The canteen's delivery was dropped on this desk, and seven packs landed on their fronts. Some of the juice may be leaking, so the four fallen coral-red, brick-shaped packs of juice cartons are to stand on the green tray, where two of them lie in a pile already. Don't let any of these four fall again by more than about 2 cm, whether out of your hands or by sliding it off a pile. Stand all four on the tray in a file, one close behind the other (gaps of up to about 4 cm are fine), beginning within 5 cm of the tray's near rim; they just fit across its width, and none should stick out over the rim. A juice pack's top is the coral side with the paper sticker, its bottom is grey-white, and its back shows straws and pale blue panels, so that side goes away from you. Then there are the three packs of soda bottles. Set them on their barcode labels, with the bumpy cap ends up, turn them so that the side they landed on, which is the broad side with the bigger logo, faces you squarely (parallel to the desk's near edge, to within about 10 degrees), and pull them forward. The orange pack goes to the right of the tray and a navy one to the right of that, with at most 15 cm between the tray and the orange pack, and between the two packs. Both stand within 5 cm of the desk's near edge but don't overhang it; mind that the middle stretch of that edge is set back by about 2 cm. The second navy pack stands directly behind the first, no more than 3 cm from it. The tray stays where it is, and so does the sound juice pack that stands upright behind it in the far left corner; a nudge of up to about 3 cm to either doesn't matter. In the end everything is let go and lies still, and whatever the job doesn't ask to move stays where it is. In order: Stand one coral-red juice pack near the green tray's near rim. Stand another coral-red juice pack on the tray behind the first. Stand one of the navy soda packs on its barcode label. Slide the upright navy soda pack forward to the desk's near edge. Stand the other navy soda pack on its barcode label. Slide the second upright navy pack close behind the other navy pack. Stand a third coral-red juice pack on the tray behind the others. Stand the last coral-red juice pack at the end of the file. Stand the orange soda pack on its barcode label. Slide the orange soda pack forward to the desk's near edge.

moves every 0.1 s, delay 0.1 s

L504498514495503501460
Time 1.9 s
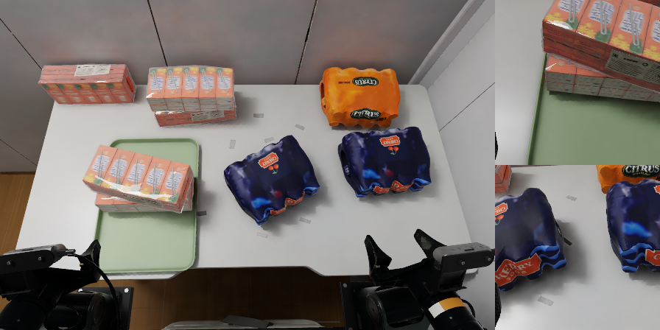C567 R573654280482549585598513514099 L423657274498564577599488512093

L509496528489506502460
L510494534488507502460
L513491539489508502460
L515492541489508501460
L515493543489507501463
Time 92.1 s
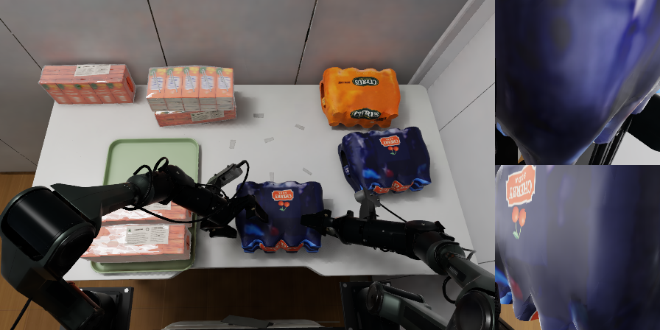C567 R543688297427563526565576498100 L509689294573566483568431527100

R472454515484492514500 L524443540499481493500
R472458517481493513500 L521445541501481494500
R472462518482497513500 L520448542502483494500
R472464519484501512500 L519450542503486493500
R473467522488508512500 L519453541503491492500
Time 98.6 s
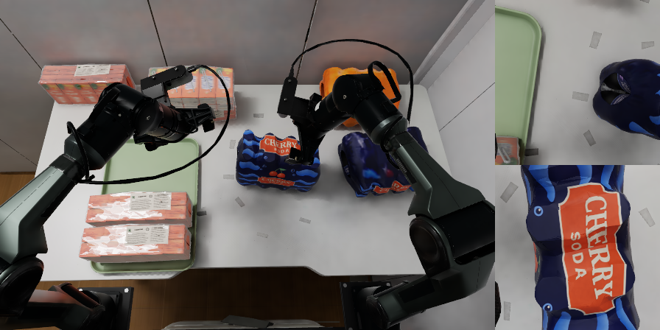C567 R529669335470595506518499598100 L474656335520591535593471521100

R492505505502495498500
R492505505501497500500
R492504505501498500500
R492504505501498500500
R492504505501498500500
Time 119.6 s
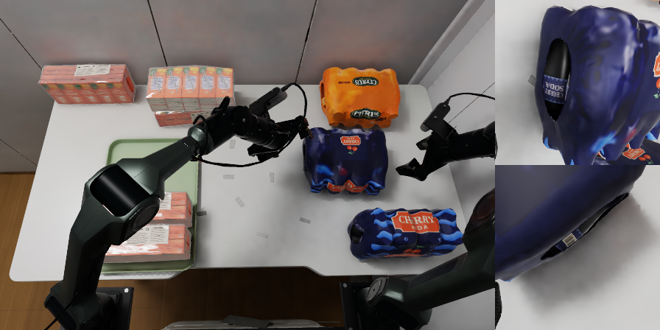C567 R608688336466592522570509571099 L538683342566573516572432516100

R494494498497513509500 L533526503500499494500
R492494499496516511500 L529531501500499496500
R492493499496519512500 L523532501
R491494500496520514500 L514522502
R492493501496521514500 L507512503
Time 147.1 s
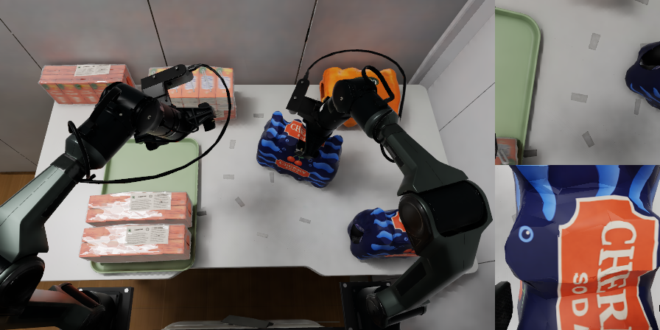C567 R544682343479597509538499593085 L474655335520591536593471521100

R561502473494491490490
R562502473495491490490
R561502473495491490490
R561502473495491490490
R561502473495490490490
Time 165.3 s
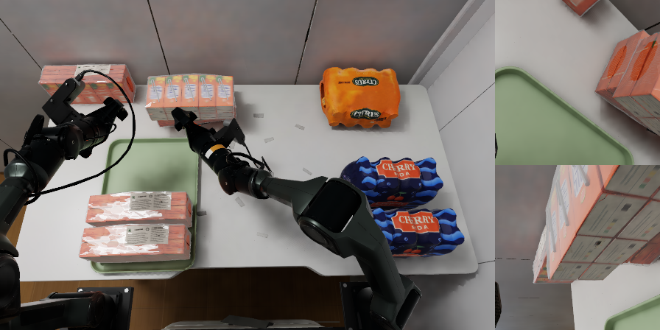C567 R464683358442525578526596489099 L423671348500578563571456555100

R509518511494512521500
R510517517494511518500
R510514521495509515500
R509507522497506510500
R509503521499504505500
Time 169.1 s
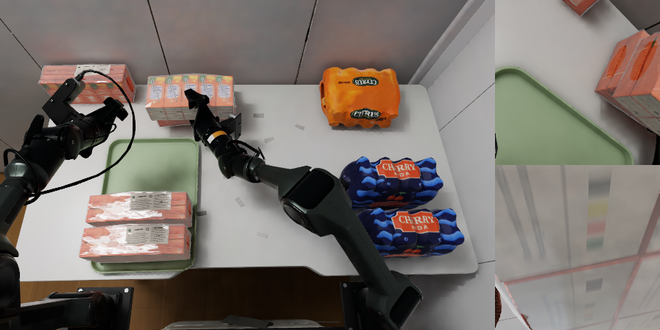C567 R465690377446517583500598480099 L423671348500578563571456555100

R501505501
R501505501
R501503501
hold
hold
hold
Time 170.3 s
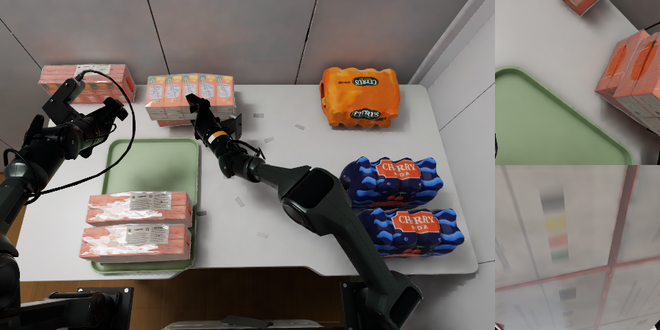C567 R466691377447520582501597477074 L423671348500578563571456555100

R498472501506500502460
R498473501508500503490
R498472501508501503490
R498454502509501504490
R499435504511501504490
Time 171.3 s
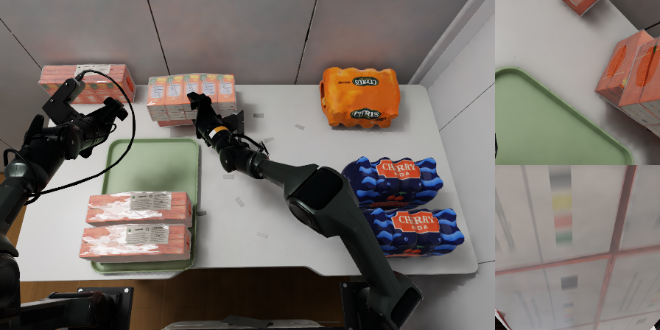C567 R467689376448528580504595470074 L423671348500578563571456555100

R497428506517502507490
R497428506517501507490
R497428506517501507490
R497432506516501507490
R497437506515502508460
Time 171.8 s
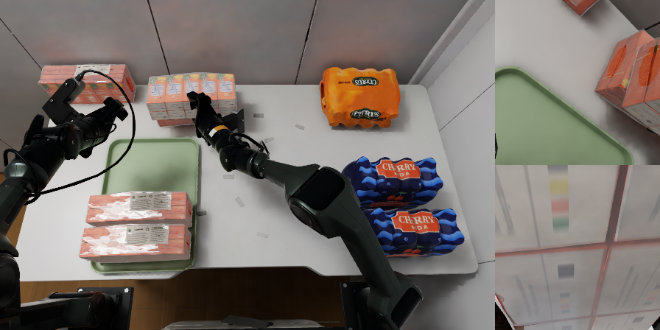C567 R467687376447528580506595471071 L423671348500578563571456555100

R498443507514502508460
R499444507514502508460
R501446509513503509490
R503449509512503508490
R503455507509503507460
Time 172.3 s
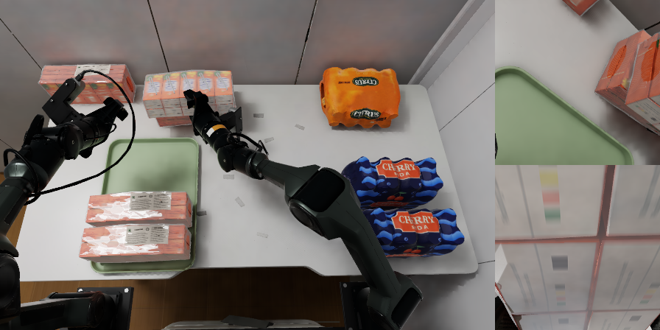C567 R465683376447522582504597477069 L423671348500578563571456555100

R503463505507502506460
R503471502504501504460
R503476500502500503490
R502478500502500503490
R502478500502500503490
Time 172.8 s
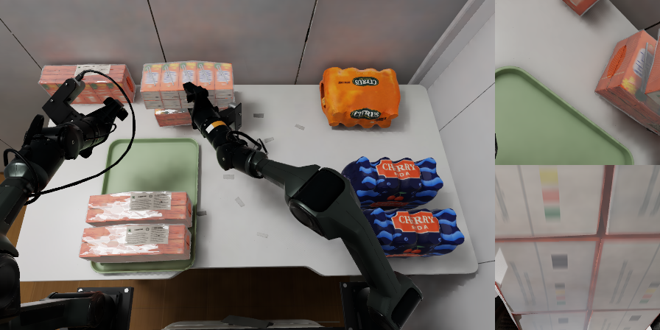C567 R465679378448517583501598481069 L423671348500578563571456555100

R501485500507499495490 L511492500498500492500
R501491502511497488490 L523483501495500485500
R502486503517496484490 L530477502495501479500
R503481504519496483490 L531475502495501477500
R505478506521496484490 L528477502495502476500
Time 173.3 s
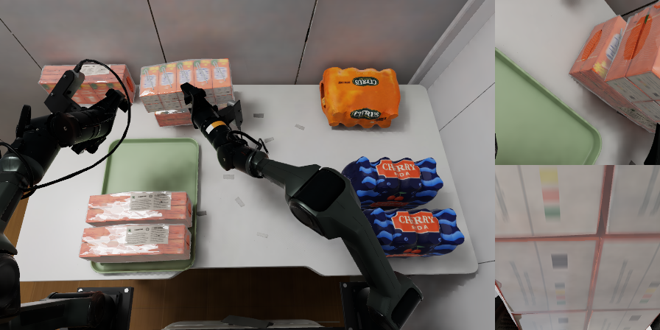C567 R465678378445514582515599493069 L431664350515578560562445556100

R506476507521496484490 L526477503495503476500
R507475507521497485490 L523480504495504476500
R506474506521497485490 L520483504495505476500
R506473505522497486490 L517484504496506476500
R506472505522497487490 L515484504497507476500
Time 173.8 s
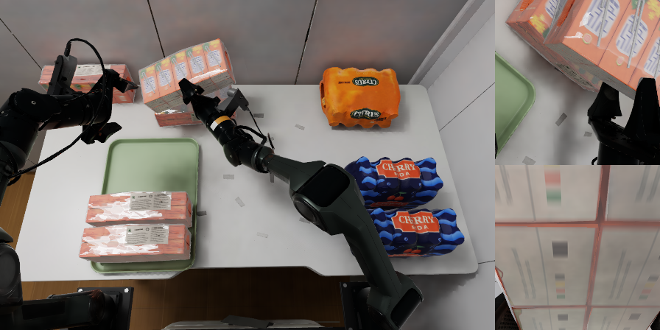C567 R466674380440507580536591520069 L439653351542571556543430556100

R506473504522497487490 L514484504498507476500
R506474503522497487490 L513484503498508476500
R507473503522497489490 L513485503499508476500
R508473503522498490490 L513486503499508475500
R510475503521498491490 L520490508500508476500
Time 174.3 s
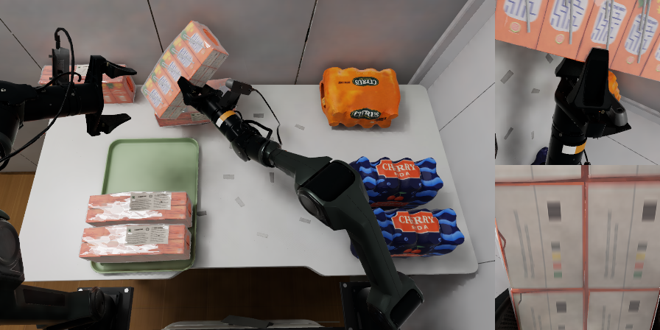C567 R467668381433498574553568550068 L445645354569551551521418553100

R512476502521498491490 L526493513500508476500
R512479501520497492490 L529501515500505484500
R513480500520498492490 L530508515500503491500
R514479500520498493490 L522508510500502496500
R515478500520498494490 L511506507
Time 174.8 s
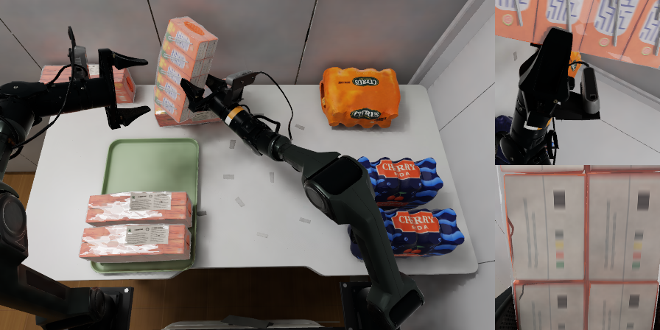C567 R469666381426492567558542569068 L454645358580538547510415552100

R516478500520498494490 L503504505
R517480500519498494490 L501503504
R518481499519498494490 L500504504
R518482499518498494490 L500504503
R519481499518499495490 L500504502
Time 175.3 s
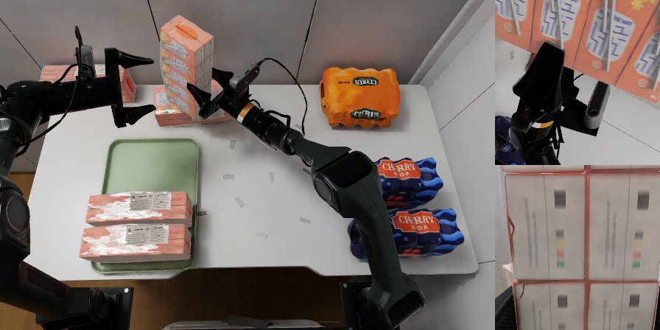C567 R473664379418487556555509583068 L454646359580537547509415552100

R519481499518499495490 L501502501
R519480499518500496490
R519479499518500496490
R518478499518500496490
R517478499518500496490
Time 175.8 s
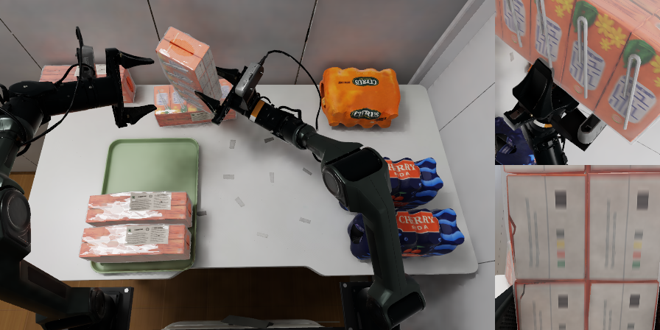C567 R477663376411487544546475585068 L454646359580537547509415552100

R516478498518500497490
R514479497517499498490
R510482497516499499490
R506489497515498499490
R500495497514498499490
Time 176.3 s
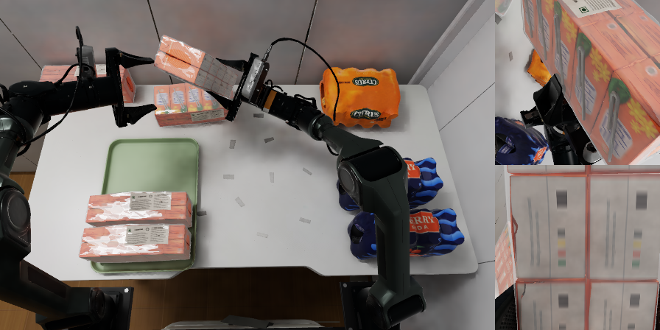C567 R483654374407490536535441573068 L455646360580537548509415551100

R493503495513497499490
R487512495510496499490 L500502499
R483519495506496499490 L501502498
R481524496502496500490 L503502498
R479527497500496501490 L503502498
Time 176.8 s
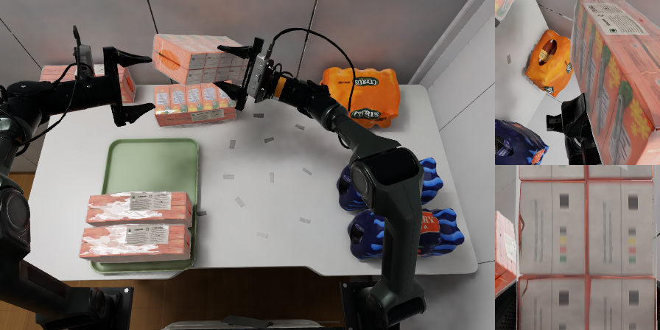C567 R485644372405493530523417552068 L453646360579537549508415551100

R478528498499497501490 L503502497
R476529498499497501490 L504502497
R476530499498497501490 L504502497
R476533501495498503490 L504501497
R477536503491498504490 L505501497
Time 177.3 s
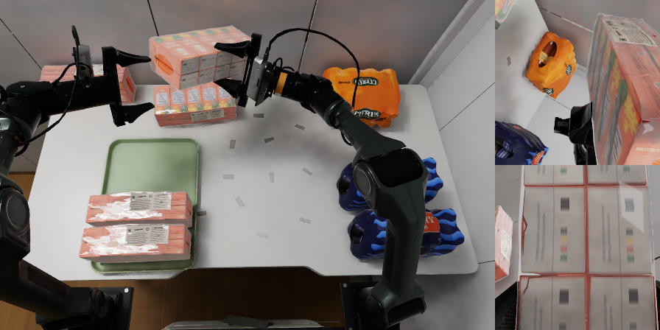C567 R484641370404495526516410540068 L453646360579537549508415551100

R477537504488499505490 L505501497
R477538505487499506490 L505501497
R477538505487500506490 L504501497
R477538505486500506490 L504501497
R477539506486500506490 L504501497
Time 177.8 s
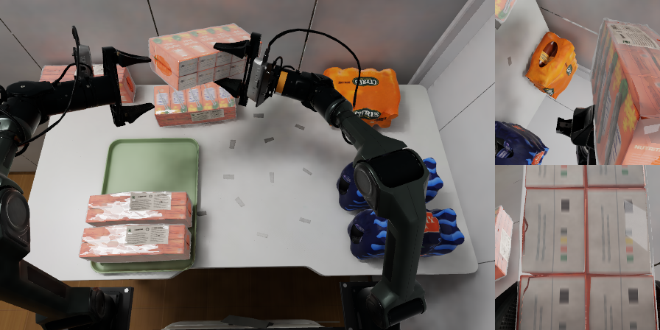C567 R484641370403495525515409539068 L453646361579537549508415552100

R479538506487500506490 L505500497
R480537507487500506490 L505500497
R482537508487500506490 L504500497
R483536508487501506490 L503500497
R483535507487501506490 L502500498
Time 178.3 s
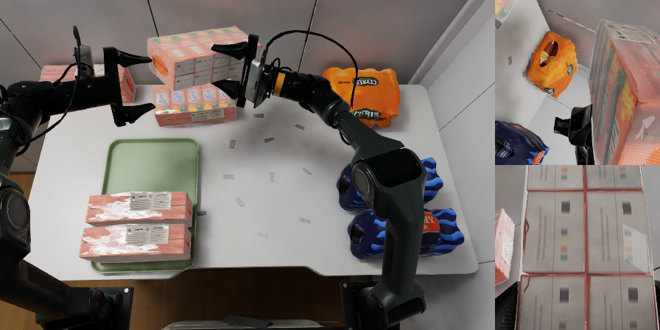C567 R483641369403495525515410540068 L454646360579537549508415552100

R483535507488501506490 L502500498
R485533507489501505490 L502500498
R487531507490501504490 L502500498
R488529506490501503490 L502500498
R488529506490501503490 L502500498
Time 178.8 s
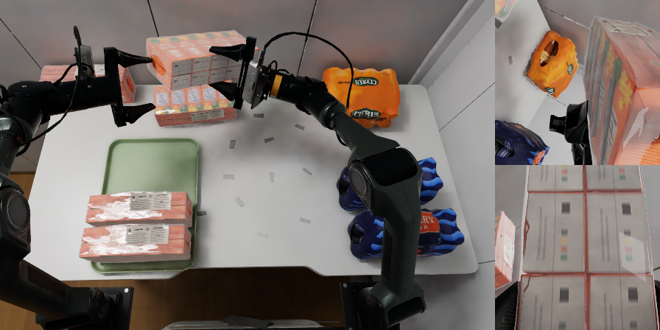C567 R481643370403493525517411542068 L454646360579537549508415552100

R489529507490501503490 L501500498
R489529507490501503490 L501500498
R489529507490501503490 L511491498503498501500
R489529507490501503490 L521482497507495502500
R489529507490501503490 L530475496510493503500
R488529506491501503490 L534470496512492502500
R486529505492500503490 L500500500500500500500
R487528505492500503490 L500500500500500500500
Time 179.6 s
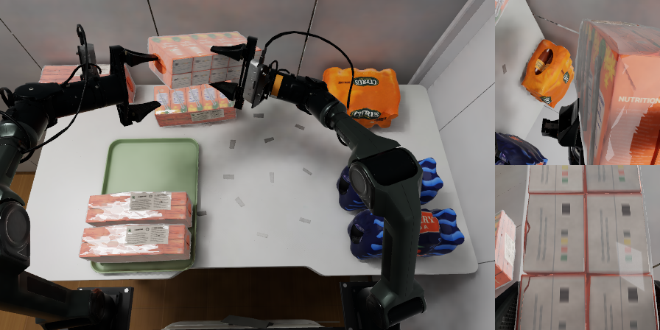C567 R483643371404493526518412544068 L459642361573537557509412547100

R485528502492499503490 L495504498498503498500
R486527503492500503490 L497503500
R488526504493500503490 L498503501
R488526504493500503490 L498503501
R496514505496501502490 L489499497
R505502507499502500490 L481495493
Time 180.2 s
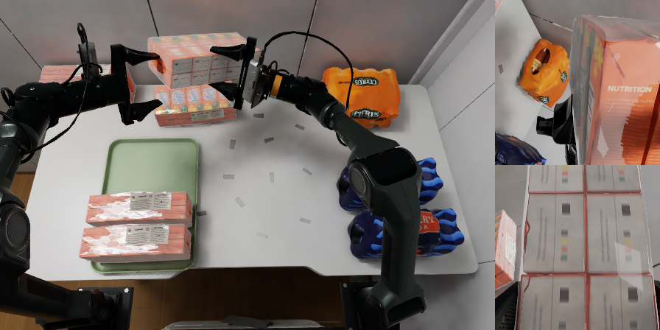C567 R482644370404494526517412544068 L458642360575537554509412548100

R504504507 L470490486
R504506510497503502490 L460485483500497501500
R504511515495505504490 L459485485500495501500
R506519523492507504490 L459483486503495506500
R509529532490510502490 L461482486506496510500
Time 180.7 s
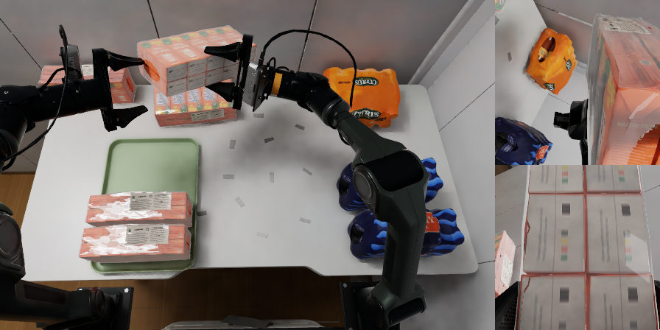C567 R479635362401492515513408537068 L450638352577538551512413547100

R516535536487519497490 L469484490509496516500
R522537535486526491490 L475484496512496519500
R523535527485530487490 L482484502515496522500
R523529518487530486490 L485485507517496523500
R518521509488528488490 L488486511518496523500
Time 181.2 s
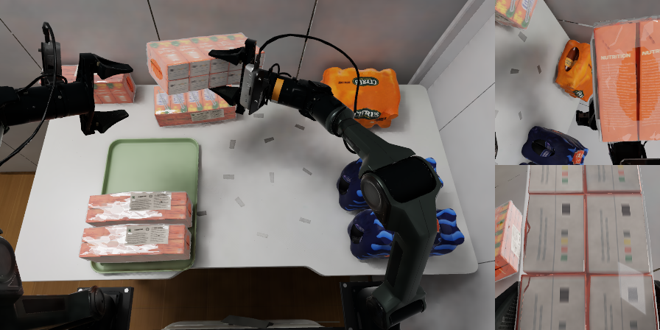C567 R484642366408506538511410542068 L446636347568550553535414537100

R513517501488526490490 L489487512518496523500
R509515499487525492490 L490487513518496523500
R509517499486525493490 L490487514519495522500
R510518502484524494490 L491486515519495522500
R511519505482524495490 L491485515520496521500
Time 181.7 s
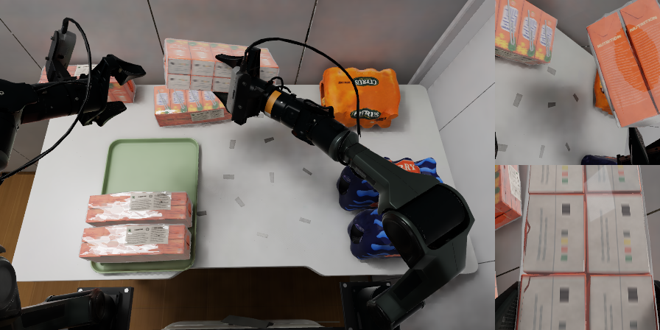C567 R487640362425520563518415549068 L449635349554558561561423519100

R511519508481523497490 L490488514520496521500
R510517508481521498490 L490490514520496521500
R507513508481518500490 L490491513520496521500
R504507508483516502490 L490491513520496520500
R502502509484515504490 L490489512521496520500
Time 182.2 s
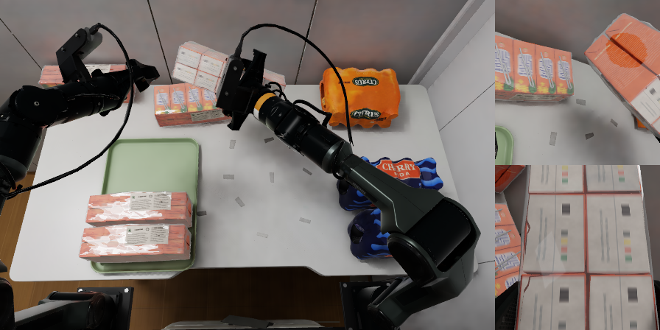C567 R491642362446541574539434564068 L452636352538558572583445500100

R502500511485513505490 L490489511521497519500
R503503513484511505490 L489488511522497519500
R504511514482510506490 L488488510522498518500
R505518515481509506490 L489487509522499517500
R507522517480509507490 L490486508523500516500
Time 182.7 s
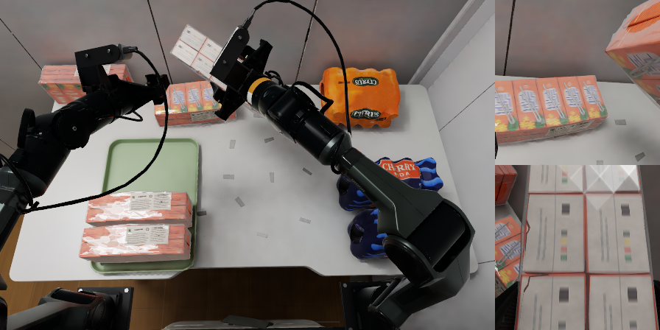C567 R490636361449548571556457570068 L453637354528551581594469487100

R508522519480509508490 L490486508523501515500
R511520521480509509490 L488486509523501516500
R513518521481508510490 L488486508524502516500
R513517521481508512490 L490486507524503515500
R512518520481508513490 L490486506524505515500
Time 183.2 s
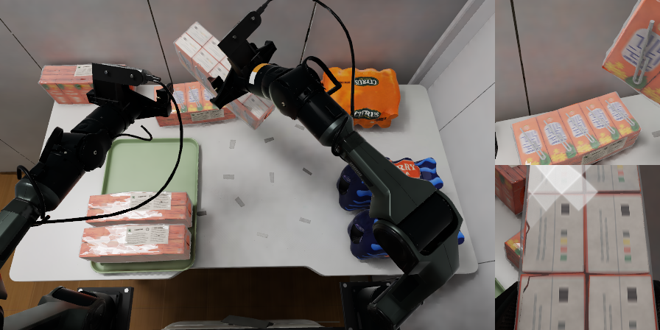C567 R491636363445557561568487573068 L454639355524537589597498474100

R511520519480508514490 L490485506523506514500
R511522517479508514490 L491486505522507513500
R510524516478508515490 L490488505521508512500
R510525515477508516490 L490491504520508512500
R509525514476508517490 L491492503519509512500
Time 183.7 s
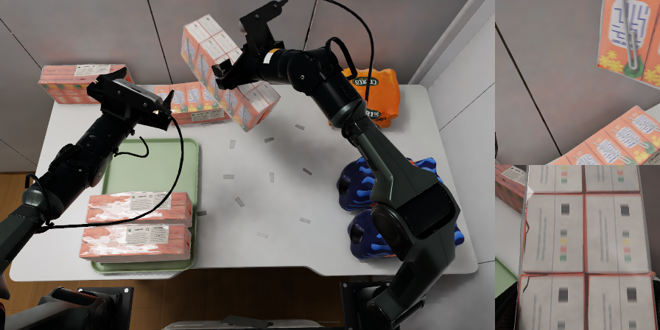C567 R493635366436557552572521566068 L454639355533520592587531462100

R508525513475508518490 L492492501519510512500
R507525511474507518490 L492491501519511513500
R505525509474507519490 L493492499518512513500
R504525507473506520490 L494493497517513513500
R503526506472506520490 L494494496517513513500
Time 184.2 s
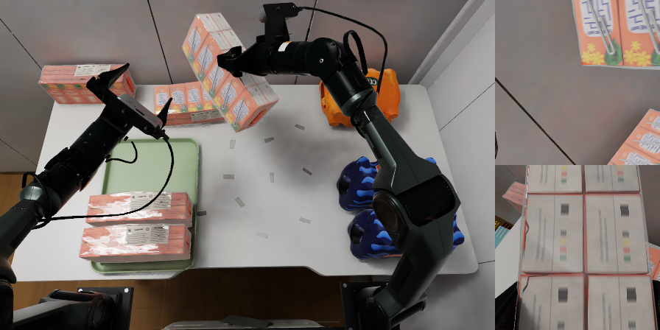C567 R495634369427551546568547555068 L455639355545511589572554457100

R502527504470505521490 L493494496517513513500
R500529502468504521490 L493494496517513513500
R499530501467503521490 L493494495516513513500
R497530499466503522490 L493492495516513513500
R496529498466502522490 L493489496517513513500
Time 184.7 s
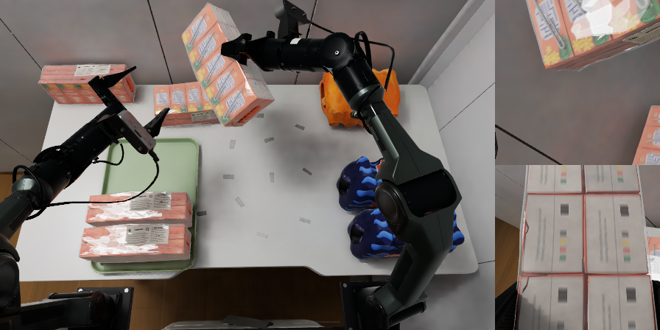C567 R495634371419541542556575535068 L455641352562508578546577456100

R495527496466501523490 L494489497517514513500
R494526495466500524490 L495490497517514512500
R493524494465498525490 L496491498516514512500
R491523493465497525490 L496492498516514512500
R490522492465496526490 L502493502516515511500
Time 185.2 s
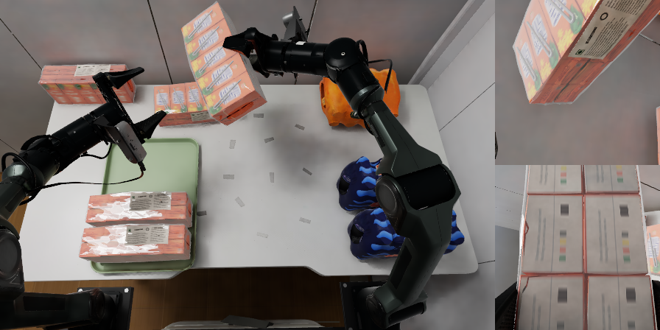C567 R495634373414531540539591515068 L457641351575509566521591464100

R489520490466495525490 L506493505515515509500
R489519488470493521490 L504493505512510505500
R490518487473492518490 L502492505507506501500
R491517486476491517490 L502491505504503498500
R491517485477491516490 L502490505503502496500
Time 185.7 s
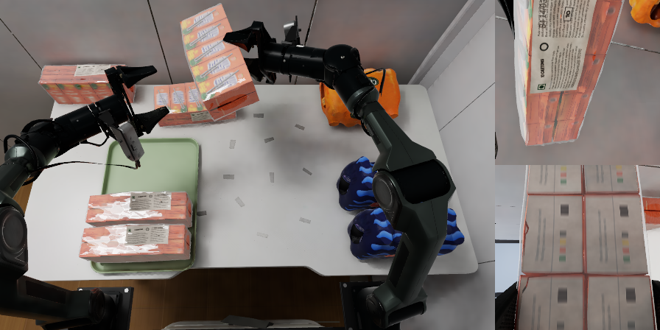C567 R493635375411522540523597497068 L462642353582510556506596474100

R491516486478491515490 L501490506503502496500
R491516485478490515490 L500490506502501495500
R491515485478490515490 L499488507502500495500
R491515484478490515490 L499488507502500495500
R491514483480489514490 L496487507502499495500
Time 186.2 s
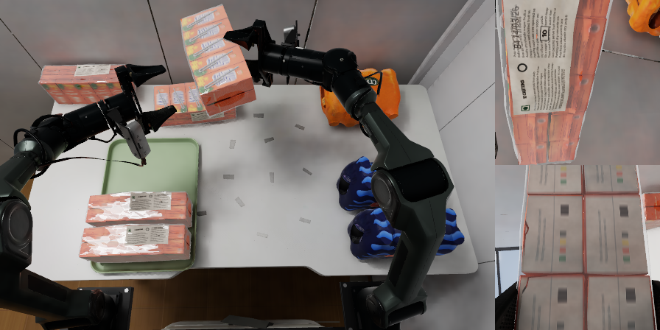C567 R493636376411519541516598491068 L465643354584509553505597474100

R491514483481489512490 L494488506502499495500
R492514483483488511490 L491488505502498495500
R492514482483488511490 L491488504502498496500
R492513482483488511490 L491488504502498496500
R492510481486488510490 L491488503501498496500
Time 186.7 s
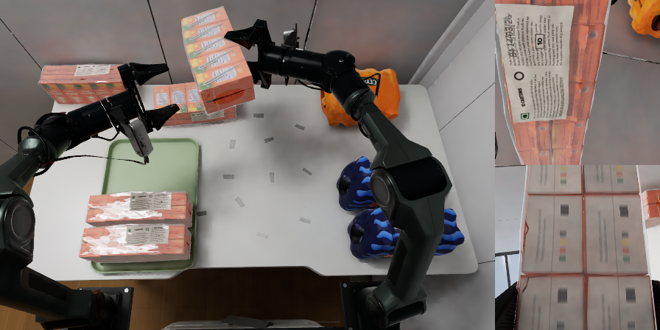C567 R493638377410518540512598484068 L466642355584508553506597475100

R491505479490488507490 L492489503501499496500
R491499478494488505490 L493492502501499497500
R490494478497489504490 L495495501
R491492480499490503490 L498499500
R492493483501492502490
